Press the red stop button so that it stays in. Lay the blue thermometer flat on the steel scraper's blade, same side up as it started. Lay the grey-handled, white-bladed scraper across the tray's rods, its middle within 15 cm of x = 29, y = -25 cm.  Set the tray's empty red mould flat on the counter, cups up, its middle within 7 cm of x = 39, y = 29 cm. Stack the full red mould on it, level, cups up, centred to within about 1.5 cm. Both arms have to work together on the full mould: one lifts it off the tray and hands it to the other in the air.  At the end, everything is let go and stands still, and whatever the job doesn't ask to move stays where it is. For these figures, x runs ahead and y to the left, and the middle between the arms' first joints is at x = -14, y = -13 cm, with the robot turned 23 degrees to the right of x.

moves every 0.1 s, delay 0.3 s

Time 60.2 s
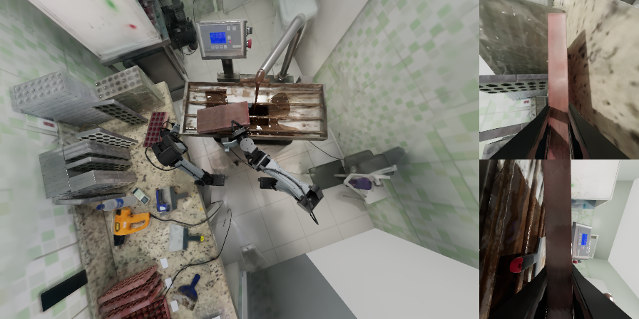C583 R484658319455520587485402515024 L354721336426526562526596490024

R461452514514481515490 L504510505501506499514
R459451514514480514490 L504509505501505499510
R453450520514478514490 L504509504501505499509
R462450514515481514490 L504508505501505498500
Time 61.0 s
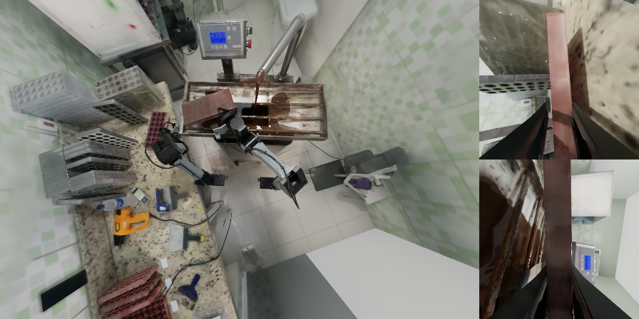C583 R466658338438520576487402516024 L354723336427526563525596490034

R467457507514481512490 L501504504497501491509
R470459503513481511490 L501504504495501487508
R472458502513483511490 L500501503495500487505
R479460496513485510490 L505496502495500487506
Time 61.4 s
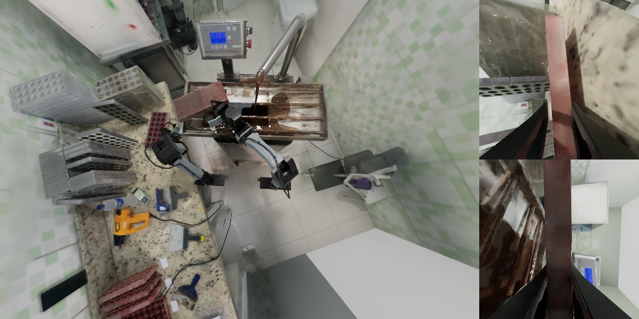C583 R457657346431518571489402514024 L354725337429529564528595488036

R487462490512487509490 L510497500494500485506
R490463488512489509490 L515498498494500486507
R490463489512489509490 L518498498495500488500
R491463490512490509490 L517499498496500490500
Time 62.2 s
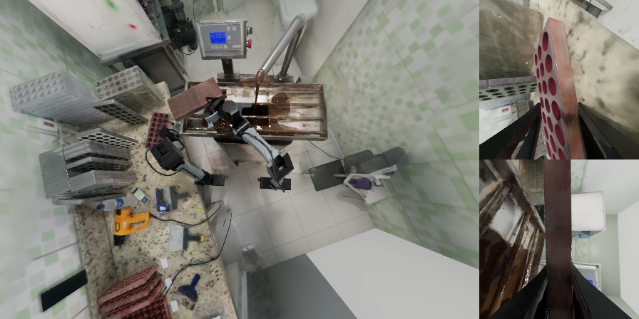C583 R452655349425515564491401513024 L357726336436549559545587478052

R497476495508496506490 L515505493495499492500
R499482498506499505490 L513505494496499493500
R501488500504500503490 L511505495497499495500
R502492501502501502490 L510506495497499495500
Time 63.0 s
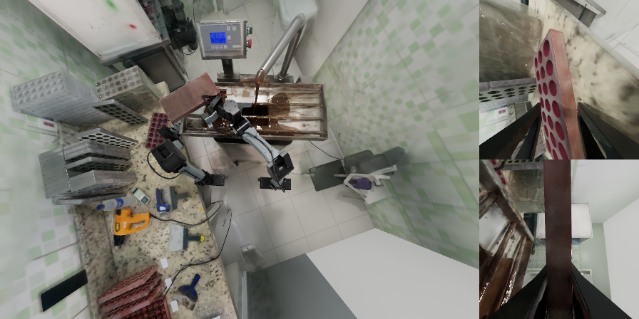C583 R449648347419505559496400503024 L360725336438552558549584476052

R502496500 L505503496498499497500
R501496500 L503504496
R501496500 L502505497
R501496500 L502503498
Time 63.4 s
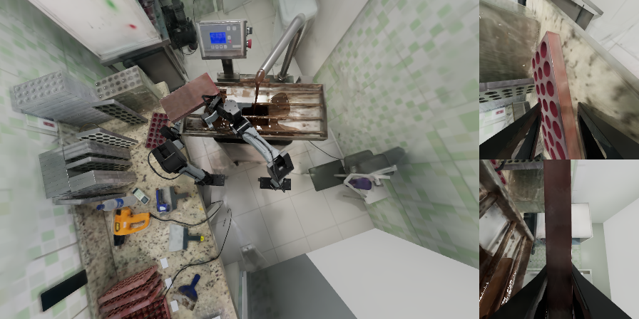C583 R449648347419505559496400503024 L361725336439554557551583476052

R501496500
R501496500
R501496500 L499498501
R501496500 L499498501
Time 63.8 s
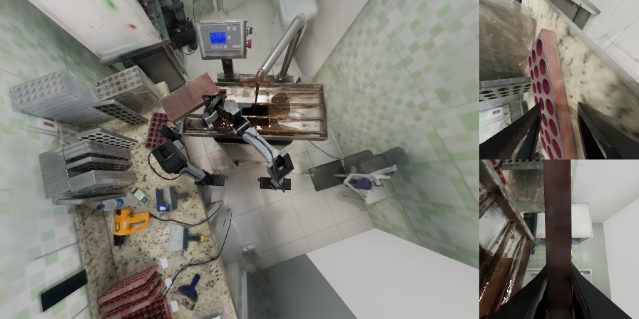C583 R449648347419505559496400503024 L362726335439557556553581475052

R501496500 L499498501
R500496499 L499498501
R500496499 L499498501
R500496499 L499498501
R500496499 L499498501
R500496499 L499498501
R500496499 L499486501
R500496499 L499474500
R500496499 L499457491503503495500
R500496499 L498446482506506489500
R500496499 L501443474507509485500
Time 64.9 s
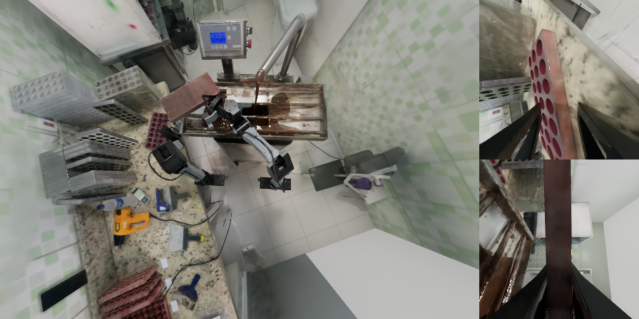C583 R449648347420505559496400503024 L362725335439557556552581475052

R500496499 L507448470507512482500
R500496499 L526458476506517486500
R500497499 L540465480506520490500
R500497499 L553466485507522498506
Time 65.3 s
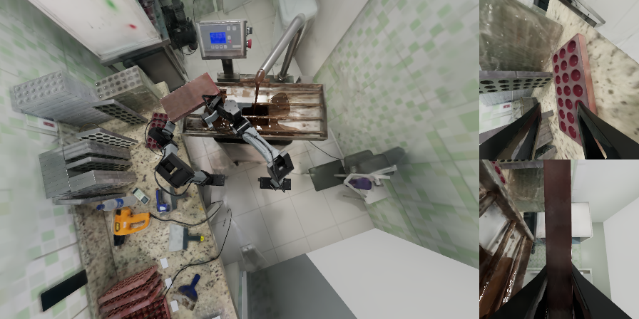C583 R449648347420505559497400503024 L359703328442553562555582482052

R500497499 L558467486508521504506
R501497500 L560468487508521508505
R500498500 L557465488509520510500
L555463490509520512500
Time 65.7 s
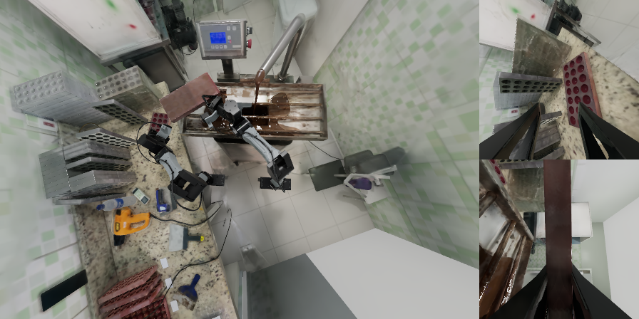C583 R449647347420505559497400503024 L371683320455544577552583483057

L555463490509520512500
L555465490509520512500
L556466490508520512500
L556469492507520512506
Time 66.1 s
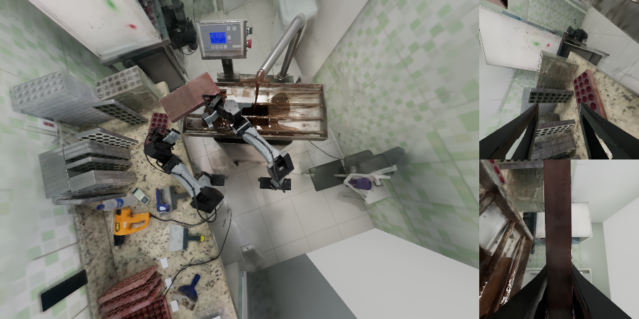C583 R450647347420504559497400503024 L385669315461528588537592488059

L556471494507520512506
L551482501504518510500
L543492506502515508500
L534499508500512507500
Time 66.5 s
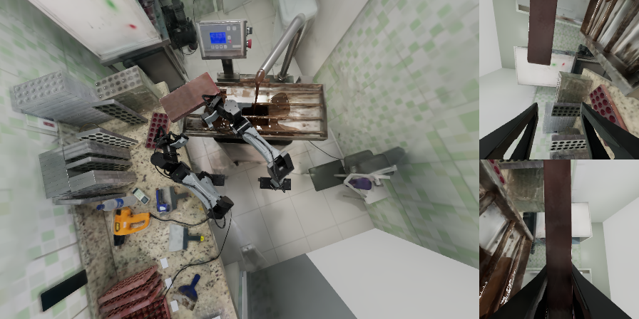C583 R450647347420504559497400503024 L403652311474508596518598496062

L523502507499507506500
L514505506498503505500
L509507506498501503500
L506509506497500503500
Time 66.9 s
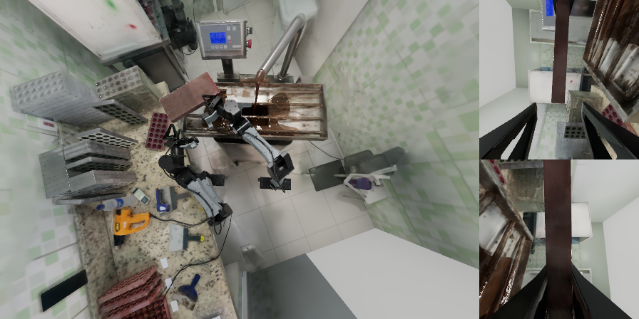C583 R450647347420504559497400503024 L420646311494499600507600501064

L504509505497500502500
L503509505497500502500
L502509505497500502500
L504509506497500502500
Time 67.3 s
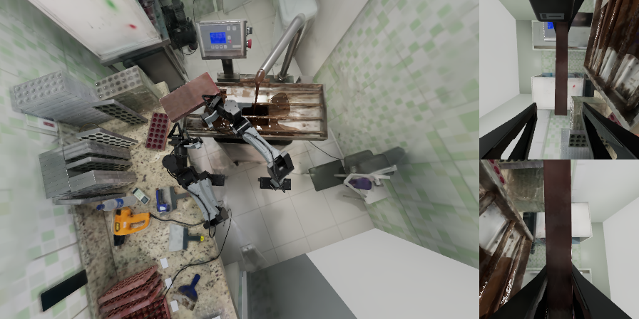C583 R450647347420504559497400503024 L425645312498498600503600502064

L504509506498500502500
L501509505
L497508504498498501500
L495505504
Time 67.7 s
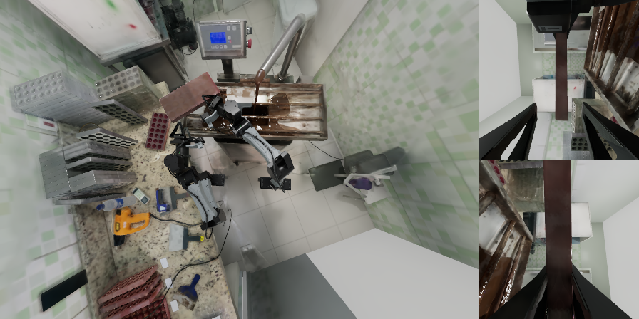C583 R450647347420504559497400503024 L427645313500498600501600502064

L496505503
L497505503
L497505503
L497504503
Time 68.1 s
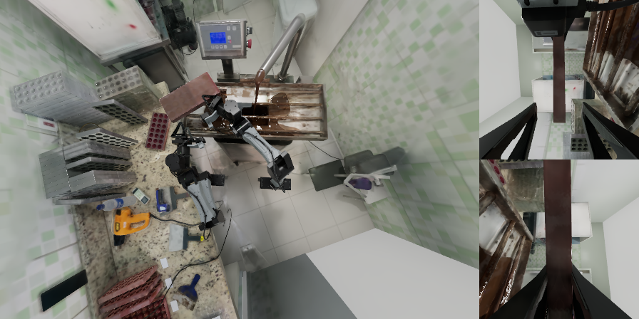C583 R450647347420504559497400503024 L427646313500499600501600501064

L498504503
L498503503
L499502502
hold
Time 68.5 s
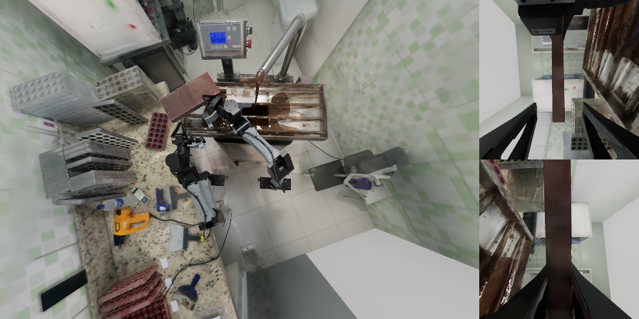C583 R450647347420504559497400503024 L427647313499499600500600501064

hold
hold
hold
hold
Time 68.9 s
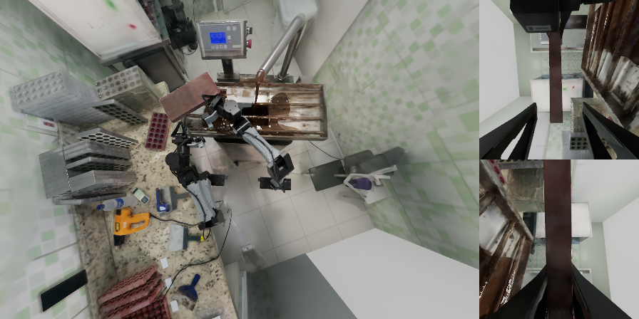C583 R450647347420504559497400503024 L426648314498500600500600500064

hold
L500499507
L500497514
L499497523
L497493526501500500500
L497487521503499501500
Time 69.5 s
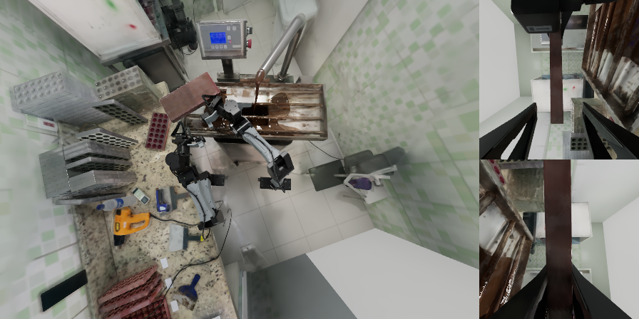C583 R450647347420504559497400503024 L427648315499500600500600500064

L497482516505499502500
L499477512506499502500
L499477510506499502500
R499499499 L498479510506498502500
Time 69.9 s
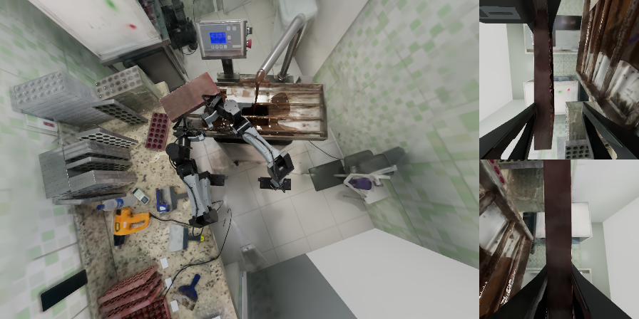C583 R450647347420504560497400503024 L427652323501506600502600494064

R497499496 L496480508506498502500
R495500494501497500490 L495480508505497502500
R493500492501496500490 L495481508505497501500
R492500491501495500490 L494481509505497501500
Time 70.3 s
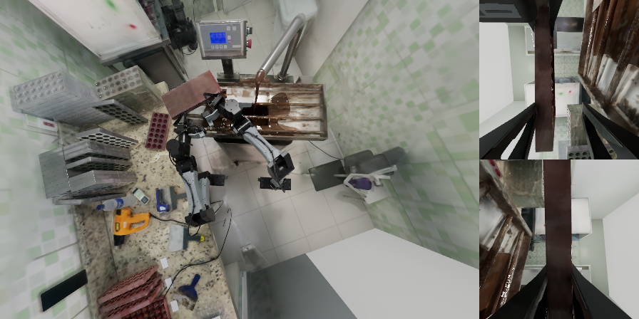C583 R452647350422504563497400503024 L428651327502505600501600495064

R492502491500494499490 L493483508505496501500
R491503490500494499490 L493484505504496501460
R490503489500493499490 L493484504504496501460
R489503488499493499490 L492490503502496500460
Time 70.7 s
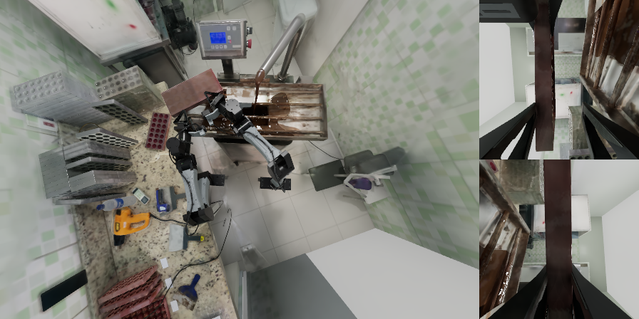C583 R453646351424502565498400502024 L428650329503504600501600496064

R490502489499494500490 L492498503499496499475
R491502490499494500490 L492499503498496499485
R491503490499495499490 L493497502499496499500
R491503490499495499490 L493497502499496499500
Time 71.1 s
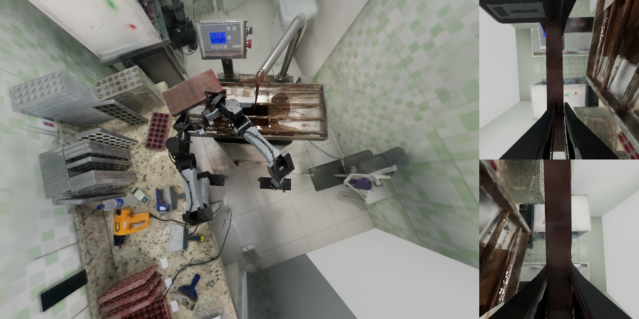C583 R453646351424503565498400502024 L428647330503499600499600501008

R492503490499495499490 L494497502500497499500
R492503491499495499490 L493497502500497499500
R491503490499495499490 L494497502500497499500
R491503490499495499490 L494497502500497499500
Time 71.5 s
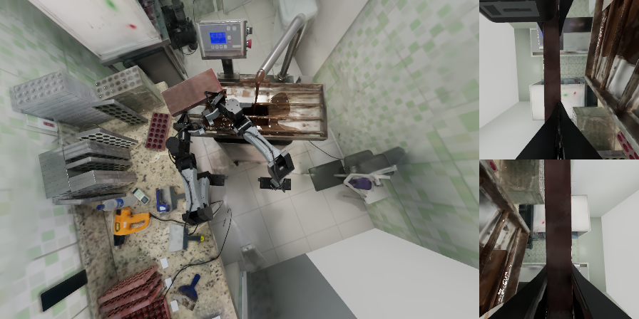C583 R453646351424502565498400501024 L428647330503500600499600500000

R492503491499495499490 L494497502500497499500
R492503491499495499490 L494497502500497499500
R492503491499495499490 L494497502500497499500
R492503491499495499490 L494496502500497499500
R492504491499495499490 L494497502500497499500
R492504491499495499490 L494496502500497499500
R492503491499495499490 L494497501500497499500
R492503491499495499490 L494497501500497499500
R492503491499495499490 L494496501500497499500
R492504491499495499490 L495496501
R492503491499495499490 L495497499
R492503491499495499490 L495496496
R492503491499495499490 L495497489
R493503492499495499490 L496497482
R494504493499496499490 L497497485
R497503497 L498500486500499499514
R502503502 L499500486500500500509
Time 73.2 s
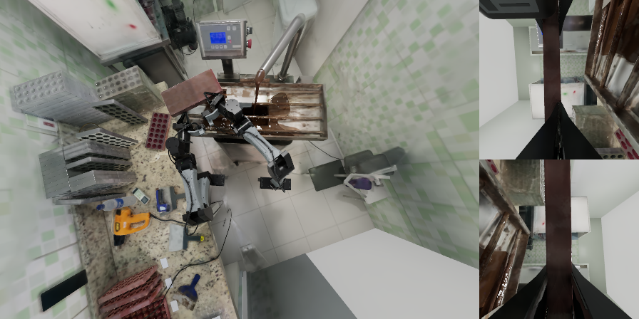C583 R452646350422502563498400501024 L427647329501501600500600499000

R505503506500503499490 L499504488499500499506
R507502508500505499490 L499506489498501499519
R509502511500506499490 L500505489499501499522
R510501512499507500490 L500507492498501499513
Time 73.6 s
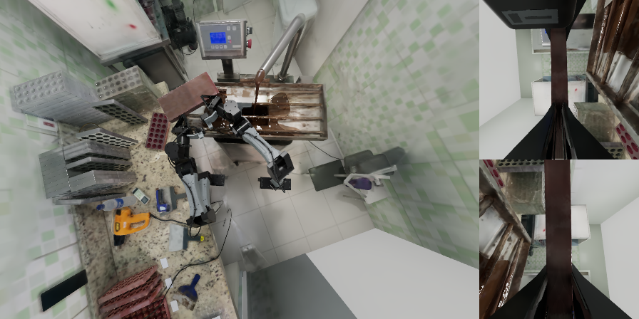C583 R448646346417503556498400502024 L427645323500499600499600501008

R511499514500508501490 L501509492498501499525
R512499515500509501490 L501510491498501499524
R512499514500509501490 L501510490497501498524
R512499515500509501490 L503509491497502498511
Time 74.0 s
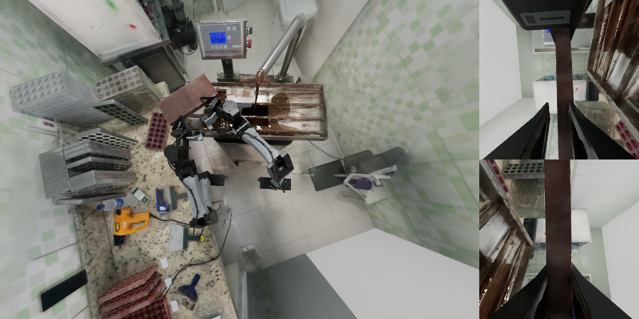C583 R447647344416504554496400502024 L427644321499498600499600502035

R511499514500508501490 L504507493498503499506
R509499511500507501490 L505506495498503499500
R508499509500506501490 L506506496499503499500
R506499507500504501490 L507505497499504499500
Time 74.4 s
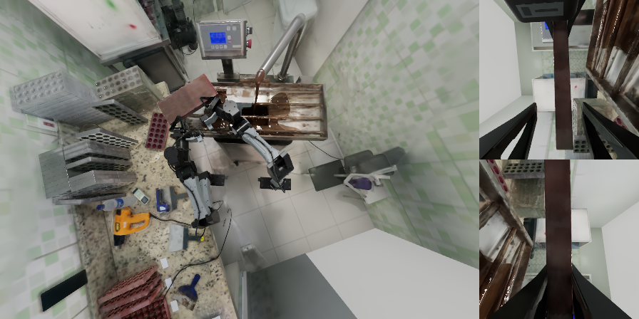C583 R447647344416504555496400502024 L425645319497499600499600501064

R504499504 L506505497499503499500
L506504498499503499500
R499499498 L504504499
R498499497 L503503499
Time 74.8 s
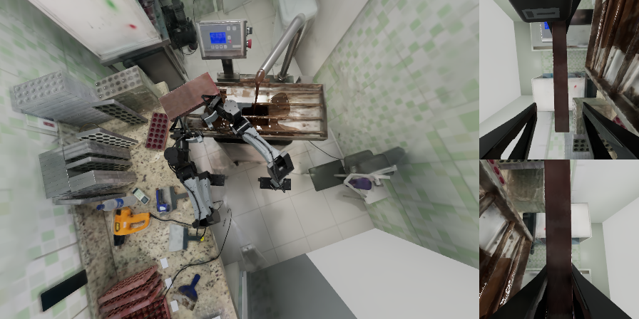C583 R449647347420504559497400503024 L425645319497499600499600501064

R498499498 L501502499
R498499498 L501500500
R498499498
R499499498
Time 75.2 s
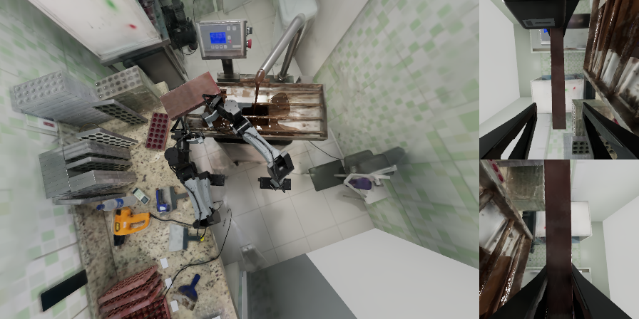C583 R450647348420504560497400503024 L426646318499500600499600500064

R499498499
R500497499
R499496499
R499496499
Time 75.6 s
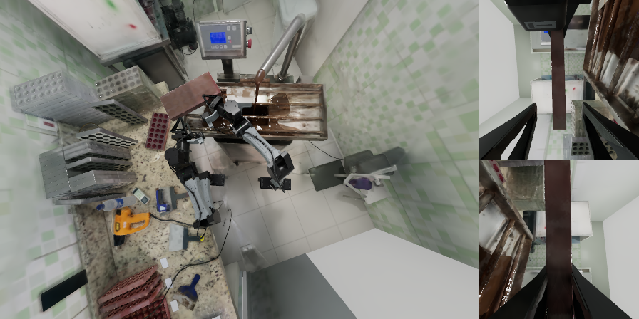C583 R450647348420504560497400503024 L427647318500500600500600500064

R499496499 L499499502
R500496500 L499500504
R500496500 L499500511
R500496500 L498499517500501500500
R499496500 L498497522
R500496500 L497493521503500501500
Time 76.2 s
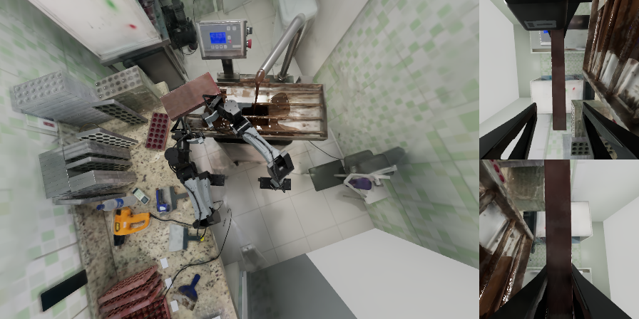C583 R450647348420505560497400503024 L427647319500501600500600499064

R500496500 L499486515505500502500
R500496500 L498481512507500502500
R500496500 L498481511506500502500
R500496500 L499481510506500502500
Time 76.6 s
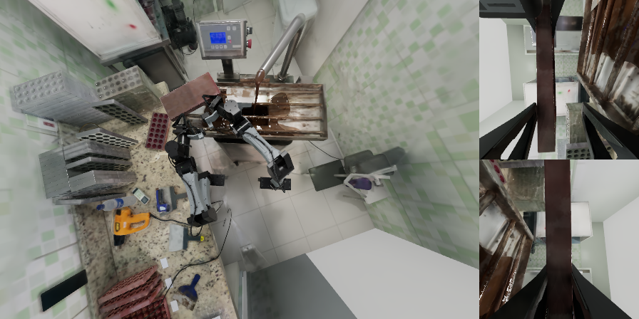C583 R450647347420505560497400503024 L426652326502506600502600494064

R500496500 L499480510506500502500
R500496500 L499480508506499502500
R500496500 L499482508505499502500
R500496500 L499482508505500502500
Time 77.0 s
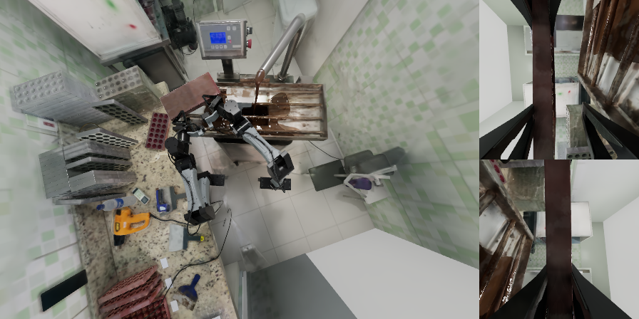C583 R450647348420505560497400503024 L426652329502506600502600494064

R500496500 L499482507505500502500
R500496500 L499482504505499502500
R500496500 L500482502505499502500
R500496500 L500482501505499502500
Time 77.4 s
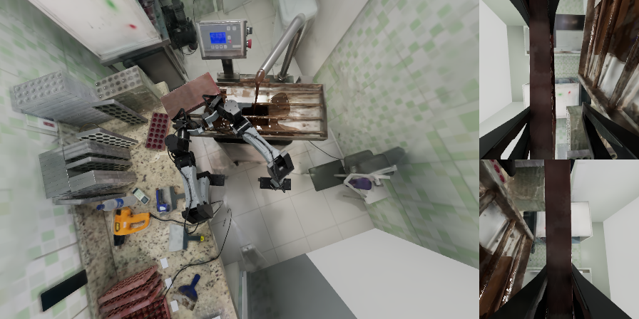C583 R450647348420505560497400503024 L426652332503506600502600494064

R500496500 L499482501505500502500
R500496500 L499482500505500502500
R500496500 L499484500505500502500
R500496500 L500491500503500501500
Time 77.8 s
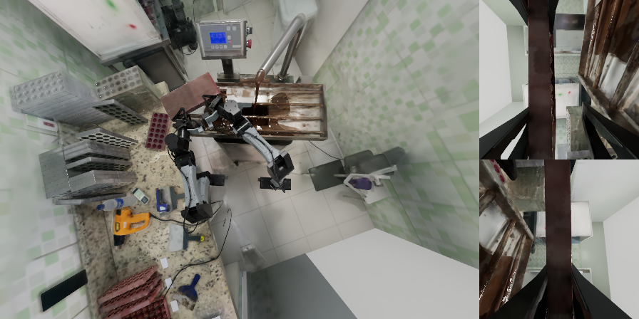C583 R450647348420505560497400503024 L426652333502506600502600494064

R500496500 L500496500
R500497500
R500496500
R500497500
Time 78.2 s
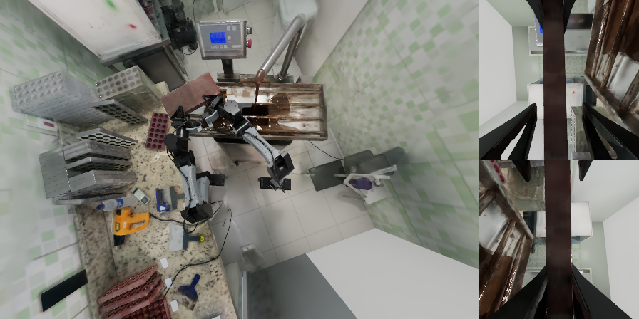C583 R450647348420505560497400503024 L426648333502502600501600498064

R500497500
R500497500
R500497500 L500501500500500500460
R500497500 L500501500500500500460
R500497500 L500501500500500500460
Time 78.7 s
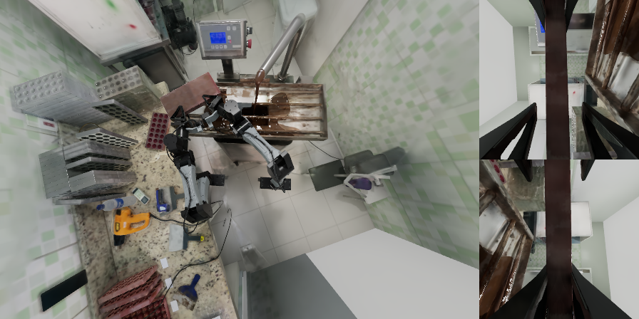C583 R450647348420505560497400503024 L426647333502501600500600499064

R500497500 L500502500500500500475
R500496500 L500502500500500500476
R500497501 L500502500499500500476
R500497500
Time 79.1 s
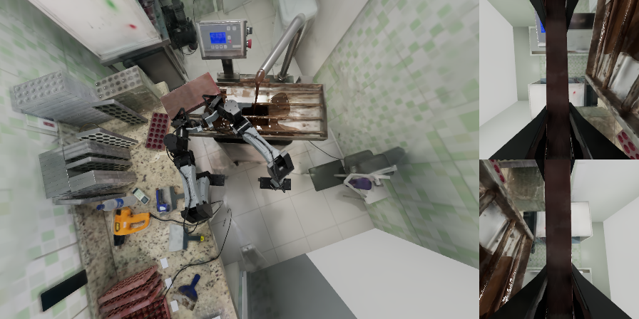C583 R450647348420505560497400503024 L426647333502501600500600499025

R500496500 L501502500
R500497500 L500502500
R500497501
R500497500
R500496500
R500497500
R500497500
R500497500
R500497500
R500497500
R500497500
R500497500
R500497500
R500497500501500501521 L500500500
R500497500501500501521 L500499500
R500497500501500501540 L500496500
R500502500501500499526 L500489500
R500504500500500498537 L500485500503500502490
R500506500500500497524 L501480500505500503490
